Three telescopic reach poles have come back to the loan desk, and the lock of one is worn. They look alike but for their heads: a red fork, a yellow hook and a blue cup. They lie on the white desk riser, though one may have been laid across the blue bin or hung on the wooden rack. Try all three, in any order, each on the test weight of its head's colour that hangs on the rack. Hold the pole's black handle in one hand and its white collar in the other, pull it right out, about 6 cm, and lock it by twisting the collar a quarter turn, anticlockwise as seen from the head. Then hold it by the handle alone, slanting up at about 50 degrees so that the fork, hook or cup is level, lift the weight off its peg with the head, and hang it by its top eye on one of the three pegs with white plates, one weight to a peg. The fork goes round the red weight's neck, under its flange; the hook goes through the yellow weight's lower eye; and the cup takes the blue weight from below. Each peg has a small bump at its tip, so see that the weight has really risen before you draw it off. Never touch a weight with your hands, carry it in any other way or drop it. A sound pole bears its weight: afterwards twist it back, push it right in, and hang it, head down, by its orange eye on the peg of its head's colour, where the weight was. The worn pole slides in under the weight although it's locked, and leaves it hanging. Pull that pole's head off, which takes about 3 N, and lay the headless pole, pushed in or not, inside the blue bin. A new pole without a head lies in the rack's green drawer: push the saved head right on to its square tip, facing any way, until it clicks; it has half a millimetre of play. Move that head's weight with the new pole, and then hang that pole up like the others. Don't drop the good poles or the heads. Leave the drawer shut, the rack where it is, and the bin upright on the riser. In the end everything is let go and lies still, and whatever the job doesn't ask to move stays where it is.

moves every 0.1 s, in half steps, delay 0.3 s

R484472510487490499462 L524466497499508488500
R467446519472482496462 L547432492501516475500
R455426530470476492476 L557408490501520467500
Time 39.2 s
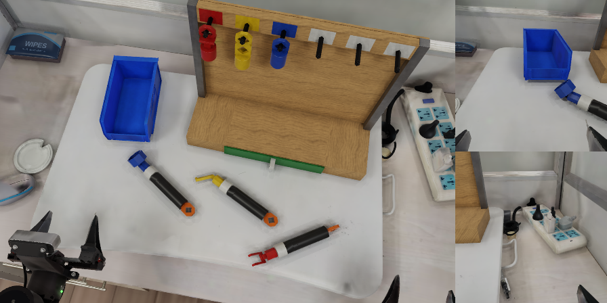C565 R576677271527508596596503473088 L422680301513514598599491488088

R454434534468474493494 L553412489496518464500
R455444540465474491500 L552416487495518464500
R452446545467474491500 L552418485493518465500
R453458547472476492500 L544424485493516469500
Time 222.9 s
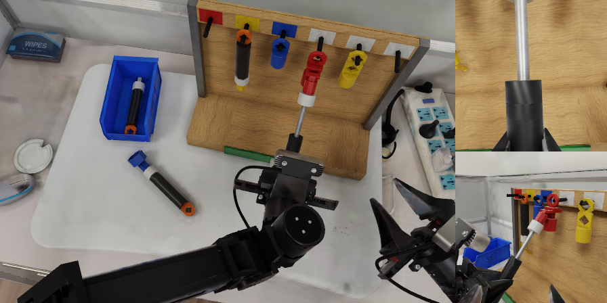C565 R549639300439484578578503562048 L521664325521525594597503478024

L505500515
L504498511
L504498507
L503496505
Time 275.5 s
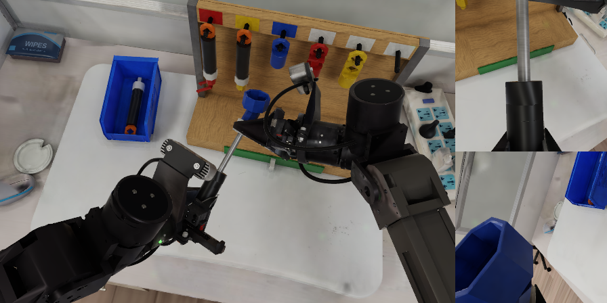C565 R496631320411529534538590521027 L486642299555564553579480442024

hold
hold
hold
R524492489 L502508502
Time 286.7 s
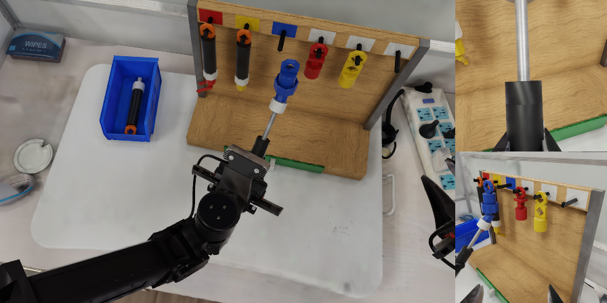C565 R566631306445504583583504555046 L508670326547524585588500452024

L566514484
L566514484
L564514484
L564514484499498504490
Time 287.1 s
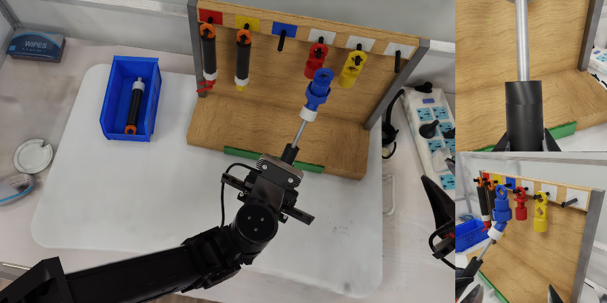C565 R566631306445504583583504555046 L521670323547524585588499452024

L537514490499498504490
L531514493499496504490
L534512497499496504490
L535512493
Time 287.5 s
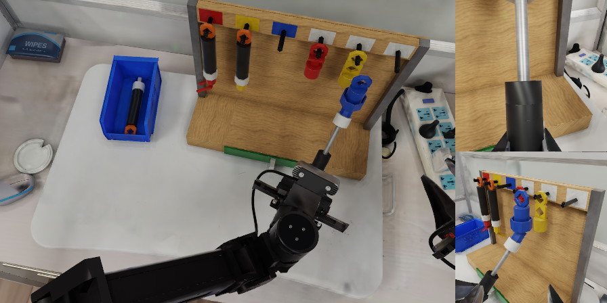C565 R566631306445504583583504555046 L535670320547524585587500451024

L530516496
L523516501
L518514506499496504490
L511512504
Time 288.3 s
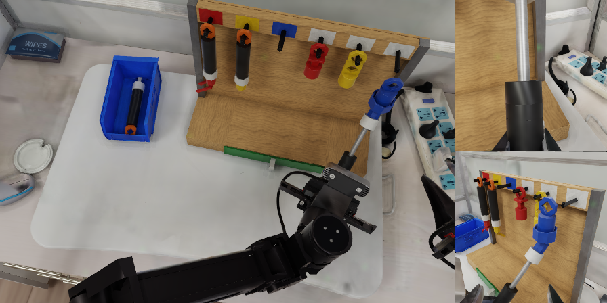C565 R566631306445504583583504555046 L545671320547524585588500452024

L505510503
L500508500
L498508500
L498510500
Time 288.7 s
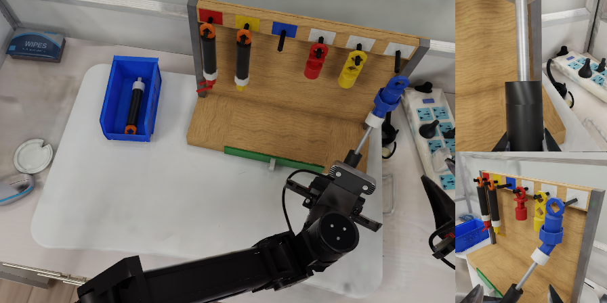C565 R566631306445504583583504555046 L548671321547525585588500452024

L498508500
L498510500
L498510500
L498508500
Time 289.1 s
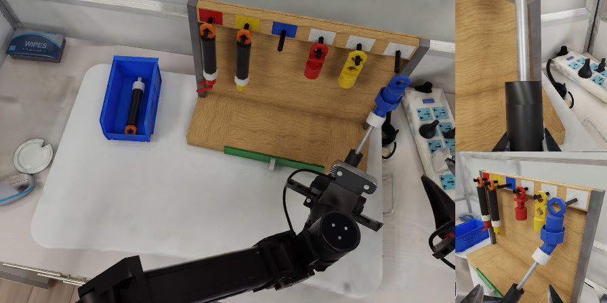C565 R566631306445504583583504555046 L548671321546525585588500452024

L500504500
L500502498
hold
L497498505
L494496509502502500490
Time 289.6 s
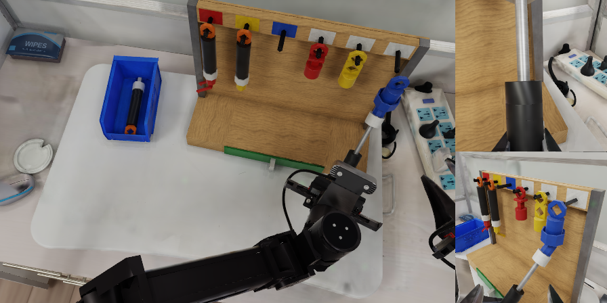C565 R566631306445504583583504555046 L548672321546525585588501453024

L497498513
L501500514500502502490
L502496510
L503498503500500500490
hold
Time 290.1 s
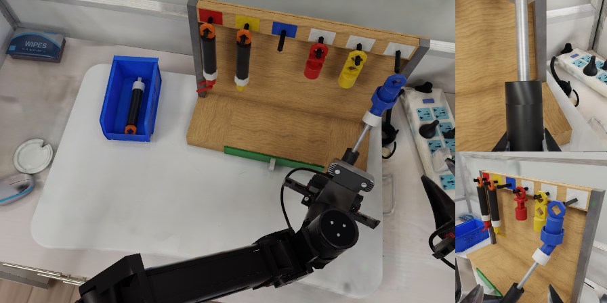C565 R566631306445504583583504555046 L547672322545525586588501453024

hold
hold
hold
hold
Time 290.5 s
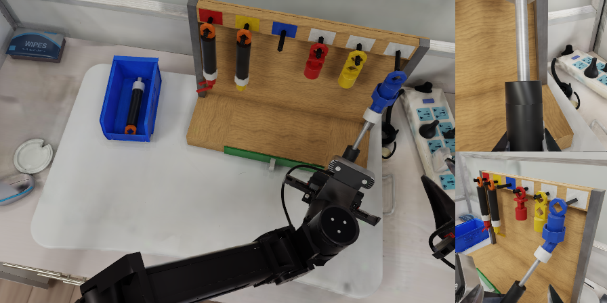C565 R566631306445504583583504555046 L547672323545525586588501453024

L502500508
L503500514
L502500518
L502500520
L506500517
L506500517
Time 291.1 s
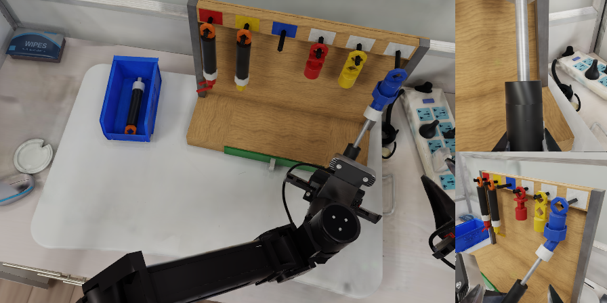C565 R566631306445504583583504555046 L548671324545525586589501454024

L505502513
L505502513
L505500513
L504500509
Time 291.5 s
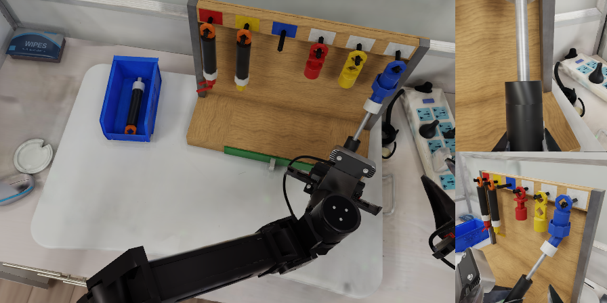C565 R566631306445504583583504555046 L548671328544525586589501454024

L503500505
L503500503
hold
hold
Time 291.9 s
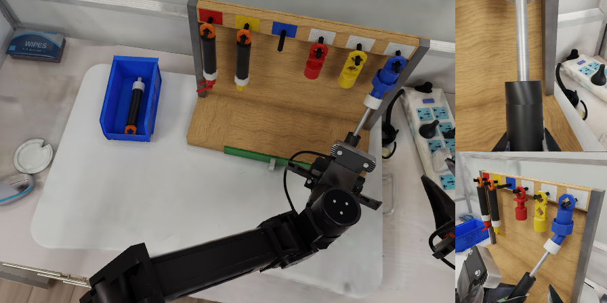C565 R566631306445504583583504555046 L548671330544525586589501454024

hold
hold
hold
hold
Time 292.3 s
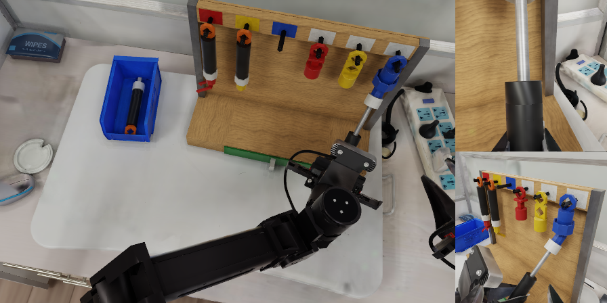C565 R566631306445504583583504555046 L549672330544525586589501454024

hold
L500506500
L498512500
L500516498
L500518498
L500522500
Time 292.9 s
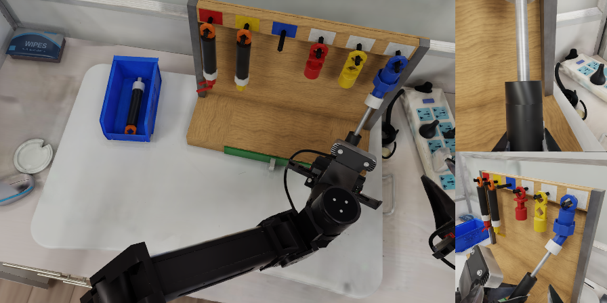C565 R566631306445504583583504555046 L549672330545526586588501453024

L498528498
L498528498
L498528498
L498528498
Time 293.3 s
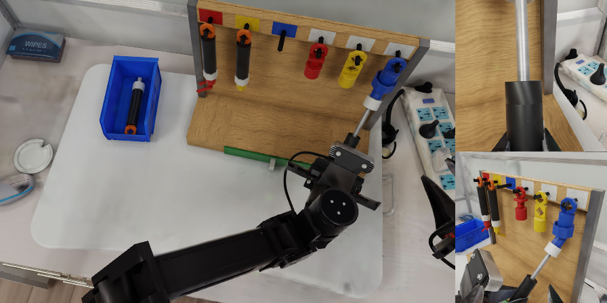C565 R566631306445504583583504555046 L549673330545525586588501453024

L497530497
L497528497
L497522495
L496516491498498502490
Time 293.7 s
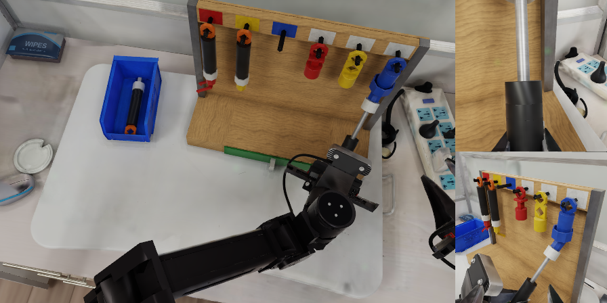C565 R566631306445504583583504555046 L549676330545524586588500453024

L498516492
L501514494498500502490
L499514496
L498514498
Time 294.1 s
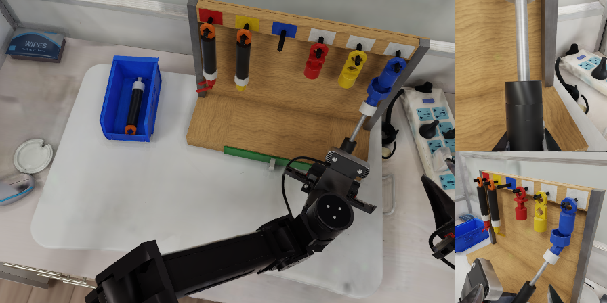C565 R566631306445504583583504555046 L549678330545524586589500453024

L498514498
L498514498
L498514498
L498514498
L500510498
L500506498
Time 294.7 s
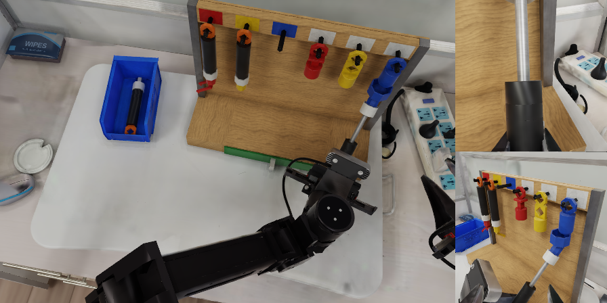C565 R566631306445504583583504555046 L549678330545524586589500454024

hold
hold
hold
hold
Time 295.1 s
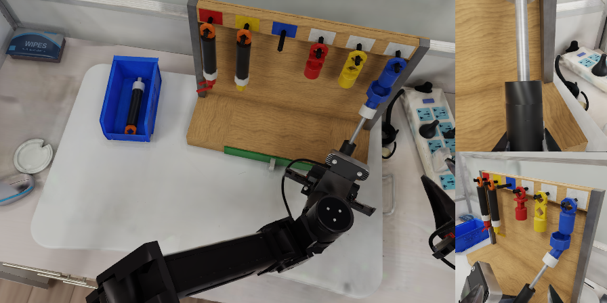C565 R566631306445504583583504555046 L548679329545525586589501454024

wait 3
L496496493
L493494487
L489490476
L484482471
L479482468503498495490
L475484469
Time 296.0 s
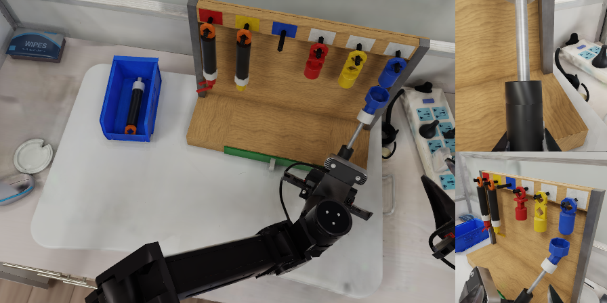C565 R566631306445504583583504555046 L548682327545527585588503453024

L470478476508500510490
L468470482515504523490
L465466487519508533490
L463470489520508539490
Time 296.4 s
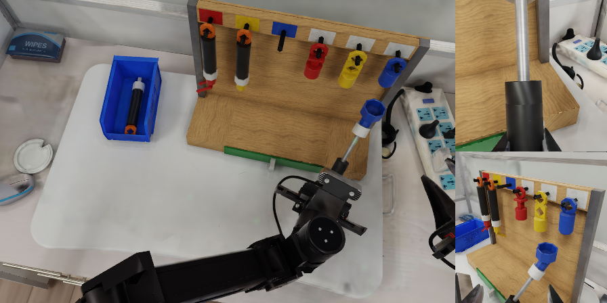C565 R566631306445504583583504555046 L544681321546527585587504452024

L463472489520510539490
L463474489520510539490
L463474489520510539490
L465474491519510541490
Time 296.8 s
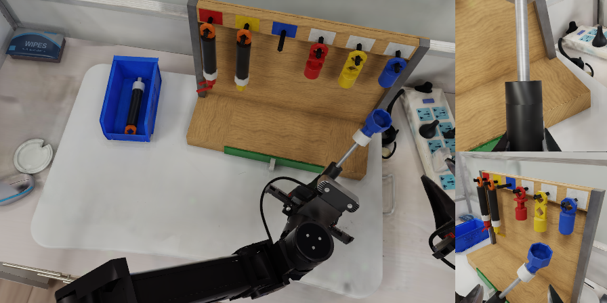C565 R566631306445504583583504555046 L538676318545527585582525448024

L465474491519510541490
L463476489519512541490
L463476489518512539490
L463476489518512539490
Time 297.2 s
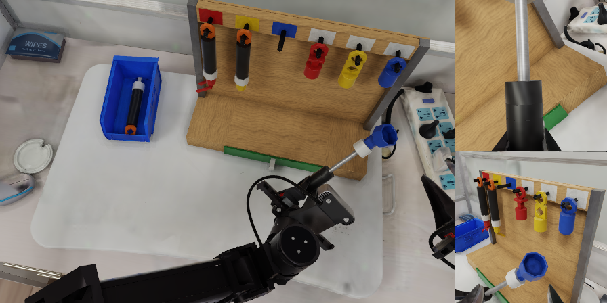C565 R566631306445504583583504555046 L532673316545529585570547447024

L465476489518512539490
L465478491518512539490
L465478491518512539490
L465478489518512539490
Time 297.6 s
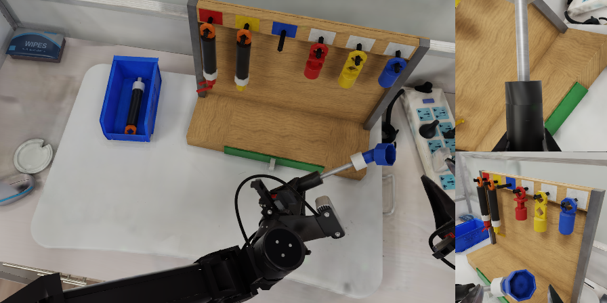C565 R566631306445504583583504555046 L524668313545531584549570448024

L465478489518514539490
L465478489518514539490
R496504499 L465478491518514539490
R489508496 L463480491518514539490
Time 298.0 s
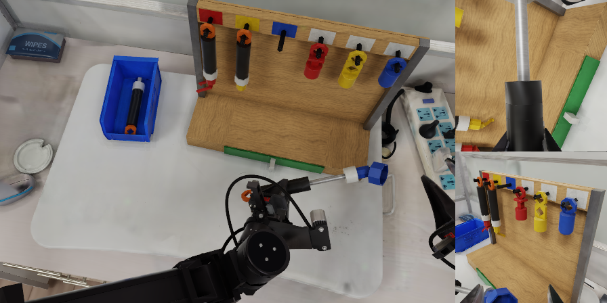C565 R566631306445504583583504555046 L518664311544532584526585454024

R467520491494488493500 L463480491518514539490
R448526486491476488500 L465480489518514539490
R435536481489470486500 L467482491518512537490
R432542480489468486500 L467482491516512537490
